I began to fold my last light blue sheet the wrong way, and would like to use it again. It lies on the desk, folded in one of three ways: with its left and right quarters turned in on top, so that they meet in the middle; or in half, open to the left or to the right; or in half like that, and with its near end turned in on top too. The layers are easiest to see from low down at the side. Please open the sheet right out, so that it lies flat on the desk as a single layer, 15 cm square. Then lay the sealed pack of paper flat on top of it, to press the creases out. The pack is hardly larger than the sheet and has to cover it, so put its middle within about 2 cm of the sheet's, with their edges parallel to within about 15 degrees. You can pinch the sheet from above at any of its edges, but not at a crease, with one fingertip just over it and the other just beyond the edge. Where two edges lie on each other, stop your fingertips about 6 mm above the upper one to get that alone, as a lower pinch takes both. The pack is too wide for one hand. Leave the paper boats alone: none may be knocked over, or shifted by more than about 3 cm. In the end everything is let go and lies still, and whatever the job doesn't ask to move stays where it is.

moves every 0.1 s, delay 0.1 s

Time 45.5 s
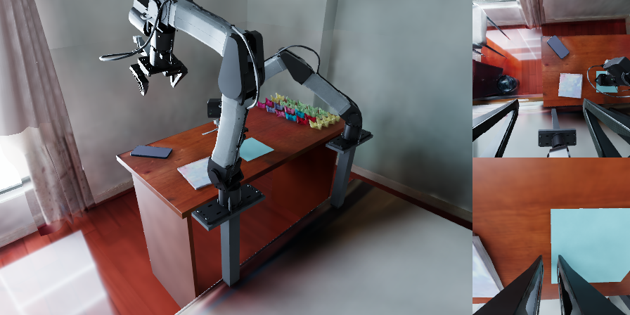C530 R495657531502600500579499562023 L439574473476590535577496563094

R498480493498501502507 L506535512501504493494
R496482490497501504507 L507536513502505493494
R495483487496502506500 L507538514501505492500
R492483484495502508505 L507539514501505491494
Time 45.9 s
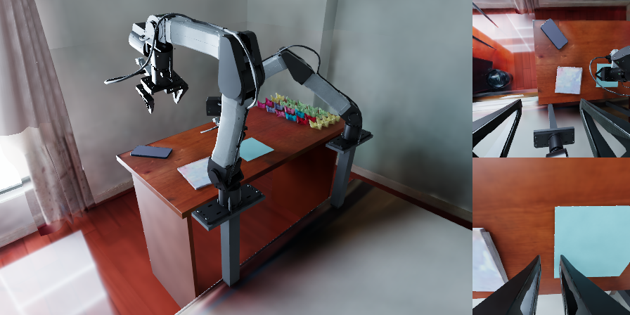C530 R495655529502600499579499561029 L441587474486593533578490562086

R489482482494502510505 L507541515501506491494
R484480482493502512500 L507543515500506490500
R482479481493503513506 L508544515500506490494
R481480481493503513506 L508544515500506490494
